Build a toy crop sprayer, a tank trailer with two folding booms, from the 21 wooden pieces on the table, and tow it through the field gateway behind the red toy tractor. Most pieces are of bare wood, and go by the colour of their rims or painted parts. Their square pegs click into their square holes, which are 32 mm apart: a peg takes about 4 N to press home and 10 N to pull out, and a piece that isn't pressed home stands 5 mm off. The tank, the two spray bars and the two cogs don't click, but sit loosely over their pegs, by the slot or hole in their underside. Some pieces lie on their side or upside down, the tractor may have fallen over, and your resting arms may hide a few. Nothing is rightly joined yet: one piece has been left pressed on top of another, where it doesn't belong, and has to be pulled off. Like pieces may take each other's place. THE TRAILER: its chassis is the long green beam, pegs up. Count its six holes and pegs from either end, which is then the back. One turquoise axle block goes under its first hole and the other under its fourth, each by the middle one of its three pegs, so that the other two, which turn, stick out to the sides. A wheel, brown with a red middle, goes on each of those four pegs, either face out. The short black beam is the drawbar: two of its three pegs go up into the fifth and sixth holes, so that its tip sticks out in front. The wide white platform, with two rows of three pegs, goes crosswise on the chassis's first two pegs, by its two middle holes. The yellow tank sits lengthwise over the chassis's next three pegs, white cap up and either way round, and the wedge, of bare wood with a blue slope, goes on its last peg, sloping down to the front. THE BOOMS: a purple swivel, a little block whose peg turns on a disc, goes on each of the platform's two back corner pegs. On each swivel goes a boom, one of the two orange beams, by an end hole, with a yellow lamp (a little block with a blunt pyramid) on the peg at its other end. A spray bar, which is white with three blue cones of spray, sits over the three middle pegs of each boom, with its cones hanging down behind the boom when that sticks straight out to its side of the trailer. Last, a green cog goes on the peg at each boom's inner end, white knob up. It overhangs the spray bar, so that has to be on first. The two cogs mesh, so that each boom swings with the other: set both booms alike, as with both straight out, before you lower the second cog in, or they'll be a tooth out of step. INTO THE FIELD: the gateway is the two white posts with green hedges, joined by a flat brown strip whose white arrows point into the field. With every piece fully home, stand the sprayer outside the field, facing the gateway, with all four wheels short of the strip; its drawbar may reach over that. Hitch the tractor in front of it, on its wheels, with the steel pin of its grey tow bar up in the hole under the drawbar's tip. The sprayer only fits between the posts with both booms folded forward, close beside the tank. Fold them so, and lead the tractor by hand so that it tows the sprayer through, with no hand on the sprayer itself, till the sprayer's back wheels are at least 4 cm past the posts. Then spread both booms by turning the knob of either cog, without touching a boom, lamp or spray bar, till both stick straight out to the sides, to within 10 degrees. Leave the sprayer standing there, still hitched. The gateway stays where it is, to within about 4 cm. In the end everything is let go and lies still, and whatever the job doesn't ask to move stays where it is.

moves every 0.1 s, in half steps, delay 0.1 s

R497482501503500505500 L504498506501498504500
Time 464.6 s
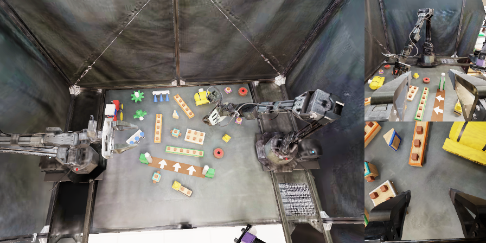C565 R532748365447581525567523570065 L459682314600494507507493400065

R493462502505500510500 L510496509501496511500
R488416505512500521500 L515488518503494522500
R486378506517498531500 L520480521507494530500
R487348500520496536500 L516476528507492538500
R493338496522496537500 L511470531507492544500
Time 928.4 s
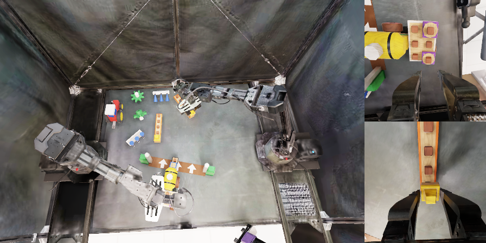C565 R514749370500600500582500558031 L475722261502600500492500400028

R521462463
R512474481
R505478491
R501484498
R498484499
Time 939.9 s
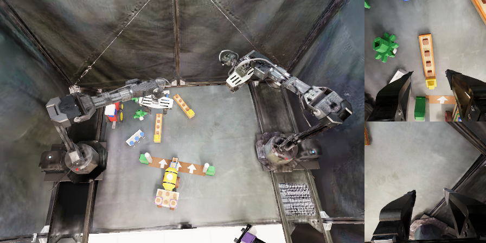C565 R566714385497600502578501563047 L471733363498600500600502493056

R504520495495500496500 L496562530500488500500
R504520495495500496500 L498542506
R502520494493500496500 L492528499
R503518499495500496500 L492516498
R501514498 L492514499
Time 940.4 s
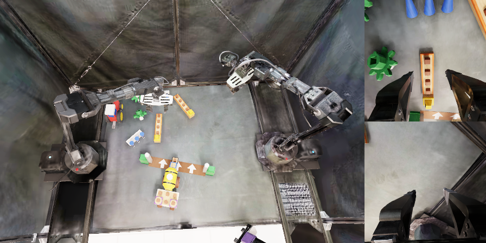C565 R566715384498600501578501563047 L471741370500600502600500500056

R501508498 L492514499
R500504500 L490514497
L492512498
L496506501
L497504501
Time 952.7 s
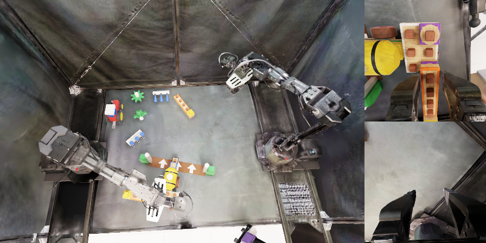C565 R566716384499600500578501563047 L475734261501600500486501401031

L495516503
L497516503
L496516505
L497514503
L501506503502500501490
L506492500501498498490
L504496499
L504496499
L504496499
L504496499
L504496499
hold
hold
hold
L504498499
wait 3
L503496499
L503496499499500497517
L501498498498500499517
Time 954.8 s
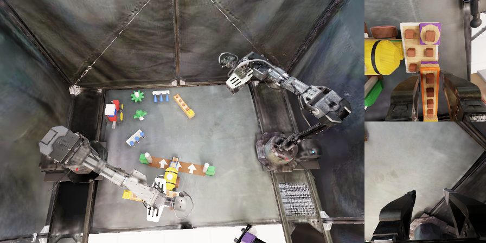C565 R566716384499600500578501563047 L475734261501600501487501401031

L502498501499500497515
hold
hold
hold
hold
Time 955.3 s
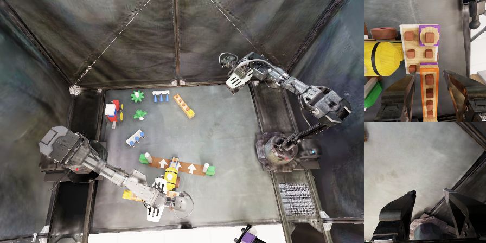C565 R566716384499600500578501563047 L476734261502600501487501401046

L497492503
L496490501
L497492501
L497496501
hold
L501496498
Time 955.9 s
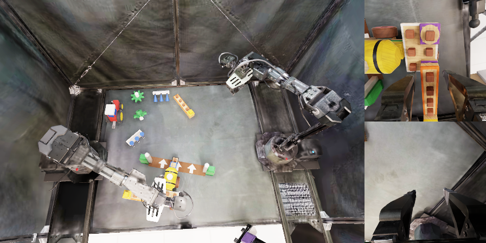C565 R566716384499600500578501563047 L475733261502600501487501401046

L501496498
L501496498
L501496498
hold
L503496499
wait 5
R492502506500490500510 L500490500
R483502507502478501510 L499482502
R464502520504458501506 L498464499
R449504528506440500500 L500452500
R433506531508426501500 L501452498
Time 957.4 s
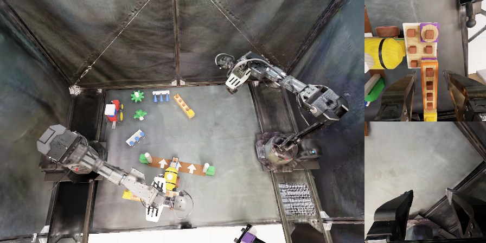C565 R564718386499600500566501575056 L475728261502600501487501401046

R426508533510418501500 L500460500
R422510532511414499500 L498478499
R421512529509414499500 L500490500
R421514525509414497500
R421514523509416497500
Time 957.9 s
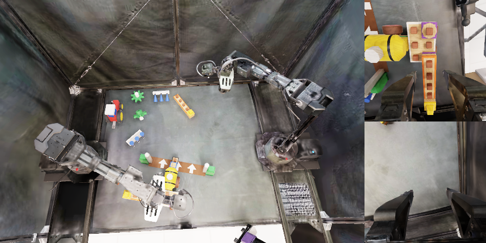C565 R550721394498600505507495600056 L475722262502600501487501401046

R419514522511416497500
R420516518511416497500
R419518516512416495500
R418518513512416495500
R417518509512414495500
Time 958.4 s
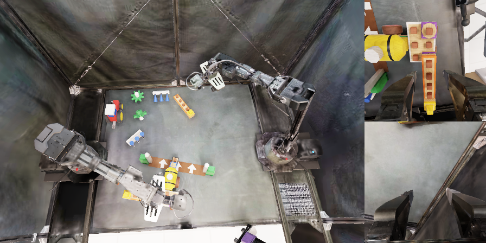C565 R534726399497599510443490582056 L475722261502600501487501401046

R417520504513414494500
R417520503513416494500
R416520500513416494500
R417522496513416494500
R418524494515416492500
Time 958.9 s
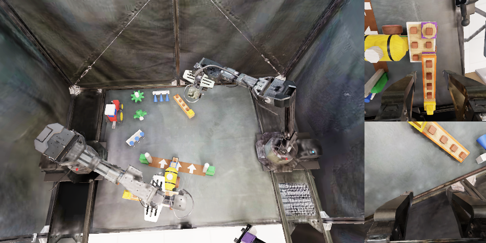C565 R517733402494599515404490527056 L475722261502600501487501401046

R419526491515416492500
R420524489515416492500
R425524486515422492500
R429522485515428492500
R445512487512446495500
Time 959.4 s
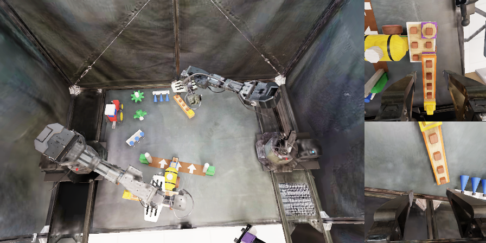C565 R501741401490598519407498463056 L475722261502600501487501401046

R458506486508460496500
R473494491504478499500
R485490495504490501500
R491486495
R492486498
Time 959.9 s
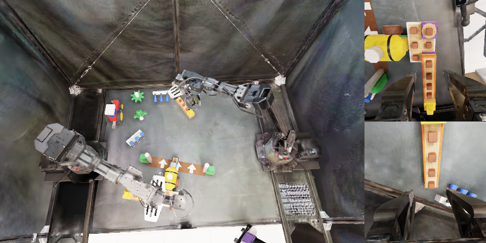C565 R495744399488597521417502444056 L475722261502600501487501401046

R494488492
R494486494
R494488494
R497488497
R498488499
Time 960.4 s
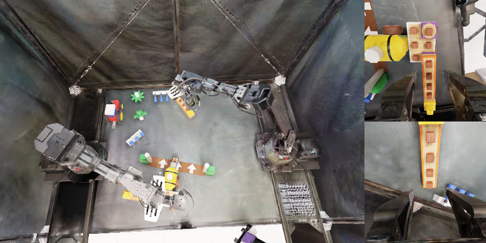C565 R494744399488597521418502443056 L475722261502600501487501401046

R499490502
R500492500
R499492502
R499496502
hold
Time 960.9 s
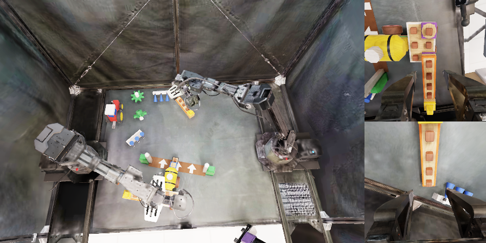C565 R494743398487597521418502443056 L475722261502600501487501401046

hold
R498512506
R498524508
R496540513
R497558516
R499566515
R501562515
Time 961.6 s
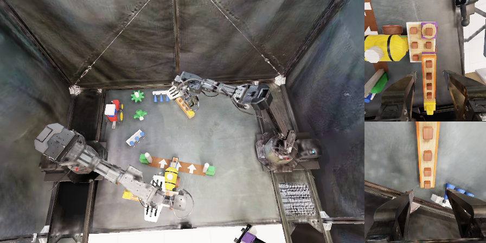C565 R492747399486597522419501442056 L475722261502600501487501401046

R501554515
R503548518
R504538514
R507528511
R508520509
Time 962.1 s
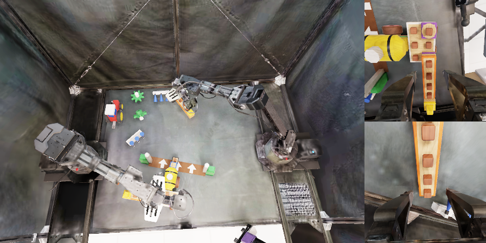C565 R491753401486597522419501442056 L475722261502600501487501401046

R508520509
R508520507
R508520507
R506514506
R504510506
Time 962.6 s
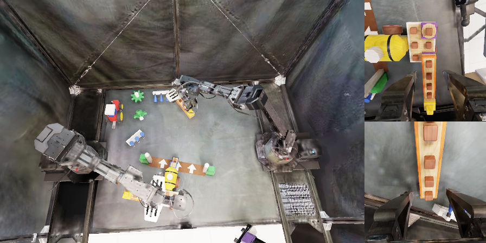C565 R491755401486597521418501442056 L475722261502600500487501401046

R502504501
hold
hold
hold
R501502498500500500460
R500500500500500500460
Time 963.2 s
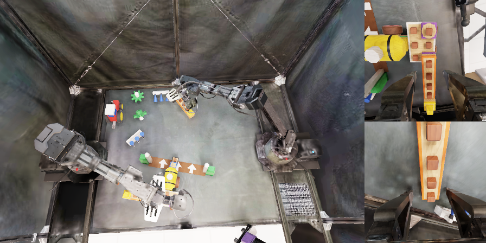C565 R492755402487597521418501443050 L475722261502600500487501401046

R501500498500500500460
R503502499500500500469
R501500498500500500469
R503502499500500500469
hold
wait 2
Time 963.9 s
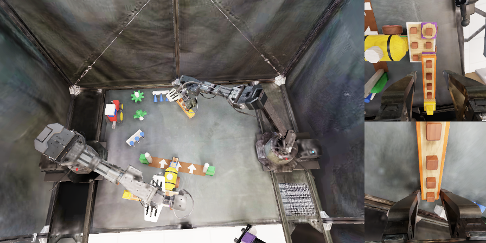C565 R492755402486597522418501442031 L475722261502600500487501401046

hold
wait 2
R500484500 L490498491500506500500
R500468500 L478496482500512500500
R490450474500496500490 L452492466499524502500
R475430454501492503490 L427488451501536503500
